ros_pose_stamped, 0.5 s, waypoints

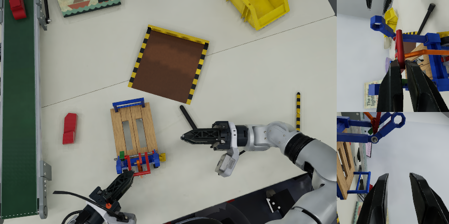R 274 -75 161, 28 95 12, -14 -9 99, 23. L 239 68 140, 52 -84 -16, -23 4 -97, 7. Camera 78 37 947, 32 -11 -94, -33 -94 0
right_pose: {position: {x: 0.2742, y: -0.0747, z: 0.1614}, orientation: {x: 0.058, y: 0.659, z: 0.736, w: 0.145}}
right_gripper: {position: 0.0234}
left_pose: {position: {x: 0.2388, y: 0.0684, z: 0.1404}, orientation: {x: -0.272, y: 0.712, z: -0.636, w: 0.121}}
left_gripper: {position: 0.0069}

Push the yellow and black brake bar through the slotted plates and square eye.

right_pose: {position: {x: 0.2638, y: -0.1186, z: 0.1597}, orientation: {x: 0.239, y: 0.559, z: 0.778, w: 0.159}}
right_gripper: {position: 0.0244}
left_pose: {position: {x: 0.2386, y: 0.0682, z: 0.1403}, orientation: {x: -0.272, y: 0.712, z: -0.636, w: 0.120}}
left_gripper: {position: 0.0000}
